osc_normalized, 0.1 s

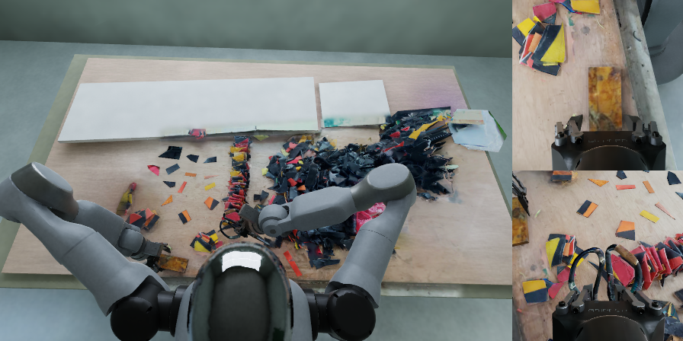R 313 49 102, 19 43 -88, 91 -42 0, 32. L 187 328 17, -4 -20 -98, -98 18 0, 67. Camera -15 -10 1230, 46 -1 -89, 2 -100 2

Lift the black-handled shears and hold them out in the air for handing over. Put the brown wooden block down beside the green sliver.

[0.000, 0.000, 0.000, 0.000, 0.000, 0.000, 1.00, 0.000, 0.000, 0.000, 0.000, 0.000, 0.000, -0.33]
